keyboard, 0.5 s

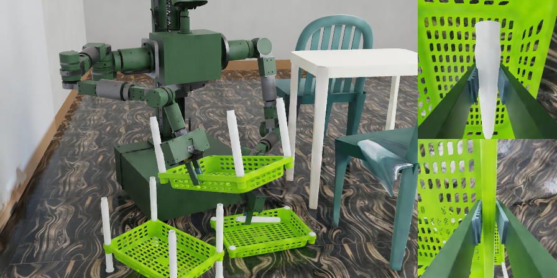R -34 640 1378, 34 91 -24, -67 5 -74, 17. L 161 1032 1815, -17 98 -3, -30 -3 95, 22. Camera 1111, 0 34 94, 100 0 0

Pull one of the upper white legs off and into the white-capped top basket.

R> x17 L> d25 f42 w34 i1 e1 l9 x22
